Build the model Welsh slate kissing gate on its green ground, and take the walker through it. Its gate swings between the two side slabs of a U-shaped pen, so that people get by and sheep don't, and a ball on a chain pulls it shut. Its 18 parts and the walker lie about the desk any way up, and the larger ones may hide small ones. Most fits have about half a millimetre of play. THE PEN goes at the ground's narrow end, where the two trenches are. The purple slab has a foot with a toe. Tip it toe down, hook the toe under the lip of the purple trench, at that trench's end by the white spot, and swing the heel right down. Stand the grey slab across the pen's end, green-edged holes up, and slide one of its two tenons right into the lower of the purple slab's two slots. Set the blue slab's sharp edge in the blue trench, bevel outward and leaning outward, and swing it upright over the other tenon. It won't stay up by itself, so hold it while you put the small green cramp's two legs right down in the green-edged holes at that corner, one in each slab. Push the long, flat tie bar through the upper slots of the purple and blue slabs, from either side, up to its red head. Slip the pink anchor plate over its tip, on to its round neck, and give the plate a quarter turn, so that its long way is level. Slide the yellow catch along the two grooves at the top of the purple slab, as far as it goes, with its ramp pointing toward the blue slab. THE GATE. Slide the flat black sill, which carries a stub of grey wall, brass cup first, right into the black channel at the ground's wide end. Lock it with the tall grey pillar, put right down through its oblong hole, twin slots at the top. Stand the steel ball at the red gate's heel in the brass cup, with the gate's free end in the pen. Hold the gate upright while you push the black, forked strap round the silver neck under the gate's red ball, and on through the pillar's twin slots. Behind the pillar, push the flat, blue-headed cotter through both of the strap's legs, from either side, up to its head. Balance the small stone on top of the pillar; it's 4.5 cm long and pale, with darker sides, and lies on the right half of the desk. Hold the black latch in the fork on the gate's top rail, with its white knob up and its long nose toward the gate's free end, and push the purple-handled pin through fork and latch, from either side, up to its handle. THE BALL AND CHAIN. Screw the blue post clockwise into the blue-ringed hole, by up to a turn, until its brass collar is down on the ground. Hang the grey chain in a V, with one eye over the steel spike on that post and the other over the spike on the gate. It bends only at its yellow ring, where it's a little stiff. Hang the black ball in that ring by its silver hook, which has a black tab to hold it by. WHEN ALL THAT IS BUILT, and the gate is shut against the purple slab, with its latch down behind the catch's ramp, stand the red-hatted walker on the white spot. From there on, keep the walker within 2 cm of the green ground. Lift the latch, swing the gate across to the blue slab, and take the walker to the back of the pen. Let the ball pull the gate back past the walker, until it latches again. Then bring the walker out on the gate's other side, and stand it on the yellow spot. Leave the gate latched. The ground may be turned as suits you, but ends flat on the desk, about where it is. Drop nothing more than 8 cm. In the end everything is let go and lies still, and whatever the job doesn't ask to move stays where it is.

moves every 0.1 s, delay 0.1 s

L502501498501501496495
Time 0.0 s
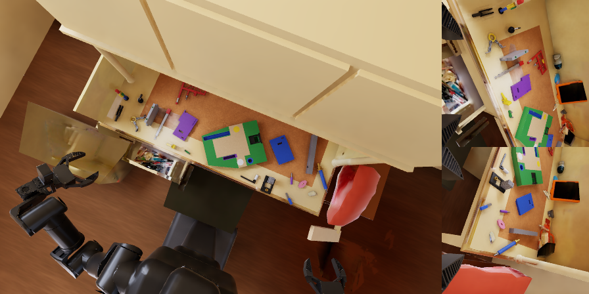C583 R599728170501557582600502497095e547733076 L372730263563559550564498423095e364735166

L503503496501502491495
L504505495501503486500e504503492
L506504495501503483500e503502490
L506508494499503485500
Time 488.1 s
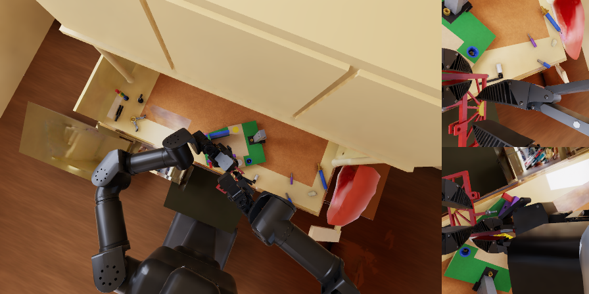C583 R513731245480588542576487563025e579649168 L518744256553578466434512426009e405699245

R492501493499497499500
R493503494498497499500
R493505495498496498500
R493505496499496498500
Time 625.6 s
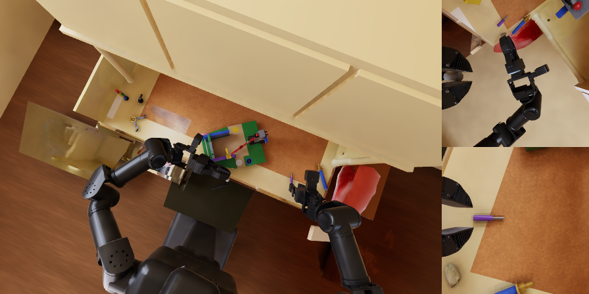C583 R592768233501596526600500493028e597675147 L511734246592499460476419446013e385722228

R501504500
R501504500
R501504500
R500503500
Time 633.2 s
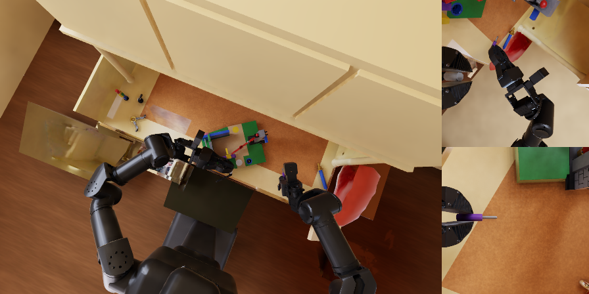C583 R577765243508595529598488514011e593672158 L515734254593509464477438425012e388721230

R487496505501496498490 L504499508505499500490
R490497504500497499490 L503498506504499500490
R490496505500497499490 L503497507504499499490
R489496505500497498490 L504498509505500499490
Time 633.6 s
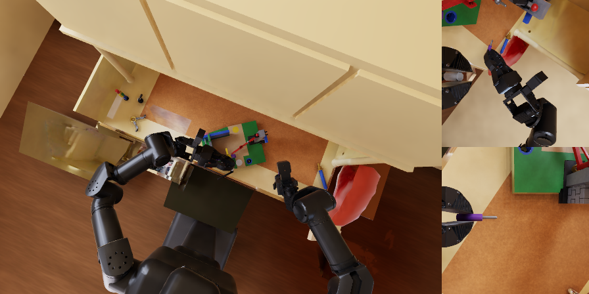C583 R573763245508595530597486518011e592671161 L516734257593511466478442421012e389720231

R487495506501497498490 L505498509505500500490
R486496505501496498490 L505498510505499500490
R487496506500496498490 L505498510506499499490e506503501
R486495506500496498490 L505498510506499499490e507504501
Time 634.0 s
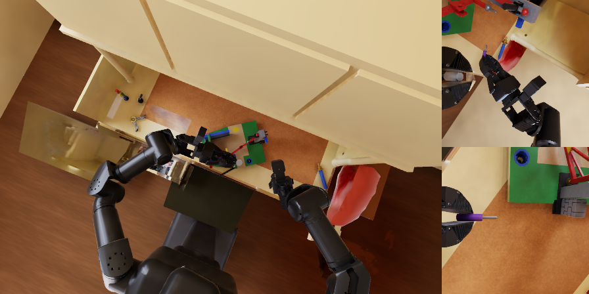C583 R568762247509595531596483523011e590670164 L518734261594513467478449417012e391720232

R488495506501497498490 L504497509505499499490
R492496504 L503498507503499500490
R490497504500497498490 L503497507503500500490
R488496506501496498490 L504498509505500500490
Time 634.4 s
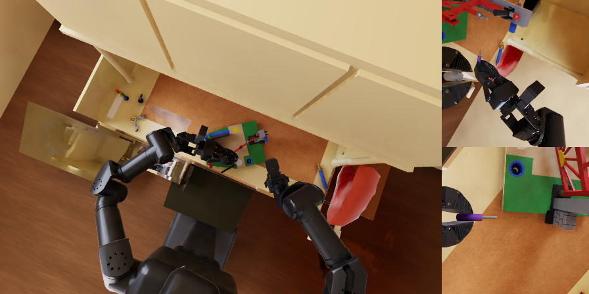C583 R563760249510594532595481526011e588669166 L519734264594515469479454414012e393721233

R486495506501496498490 L505498510506499499490
R487495506501496498490 L505497509505499499490
R486495506500496498490 L504497508505499500490
R487495505500496497490 L504497509505499499490
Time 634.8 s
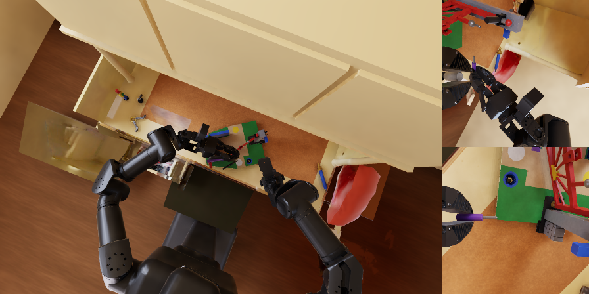C583 R558758251511594534592478531011e586667170 L521734267594516471479460411012e395721234

R488495506501497497490 L505497510505500499490
R491497504 L504499507504500500490
R490497504500497499490 L503497506504499500490
R488496506501495498490 L503498507505499500490
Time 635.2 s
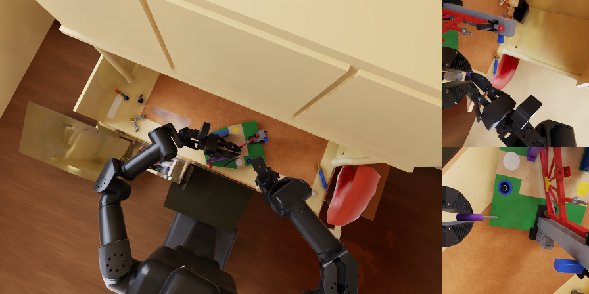C583 R553757253512593534591475535011e583666173 L522733271595518473480466408012e397720235

R487494507501495497490 L504498508506499499490
R487495506501495497490 L504498508506500499490
R487495506501495497490 L504499507505500500490
R489496506501496497490 L504497507505499500490
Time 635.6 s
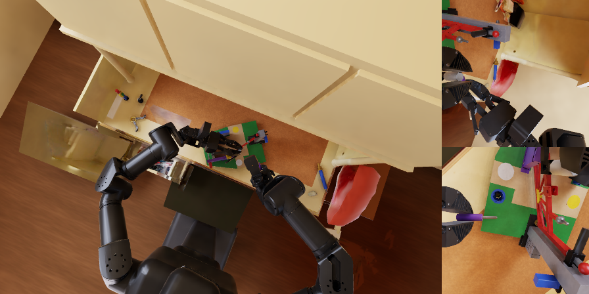C583 R548755255513592536587472540011e581665176 L524733274595519475480473406012e399720235

R489496505501496498490 L503497507505499499490
R494497503 L502498505503500499490
R494497504500497498490 L502500503504500500490
R493498505500496497490 L502500504505499500490
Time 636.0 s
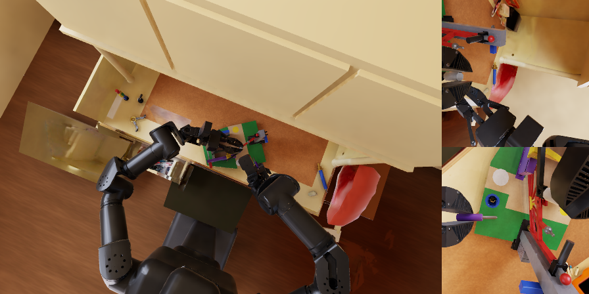C583 R544754257513592538584470544011e578664178 L525733276595520477481479404012e400720236

R492497506501496498490 L502499504505499499490
R494497505501497498490 L502500504504500499490
R494498504500497498490 L502501503504500500490
R495498504500497498490 L502501503504499500490
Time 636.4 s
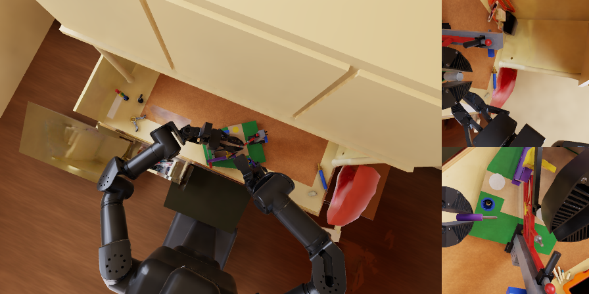C583 R541753258514591539581467548011e576663180 L525733277595521479482485403012e400720236

R496498505501498498490 L501499503503499500490e502504498
R496498505501498498490 L501500502503500500490
R497498504
R498498504500499499490 L501500501502500499490
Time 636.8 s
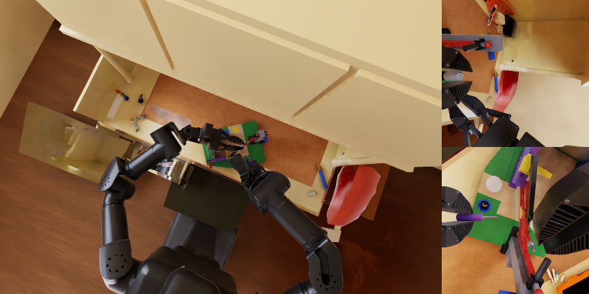C583 R539753259515591540579465551011e574662182 L526733278595522480482490402012e401721236

R498499504 L500502501
R498499504501499500490 L500503501
R499499504 L500503501
R498500503 L501502500501500500490
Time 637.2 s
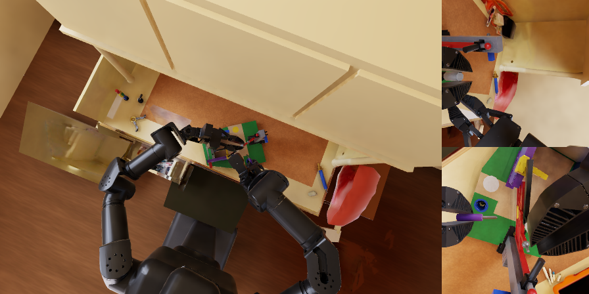C583 R538752261515590540578464551011e573662183 L526734279596522481482491402012e401721235

R498500502500499499490 L501502500
R498500503 L500502500501500500490
R499500503 L500503501
R499500503 L500503501501499500490
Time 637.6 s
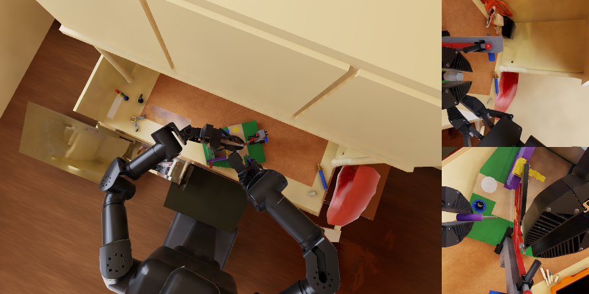C583 R537752261515590541577464552011e572662183 L526734279596522481482493402012e401721235

R499500503 L500503500
R499500503 L500502500
R499500502 L500502501501500500490
R498500502 L500502501
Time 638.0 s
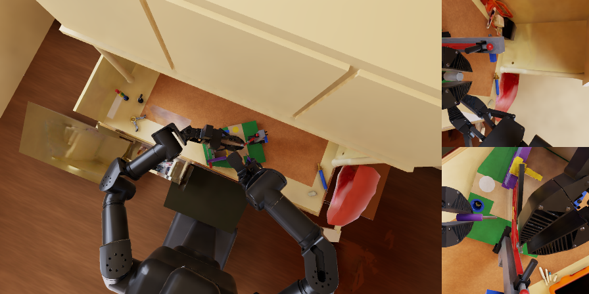C583 R537752262515590541577464552011e571662184 L526735279596522482483494402012e401722235

R498500503500499499490 L500502500501500500490
R499501502
hold
hold
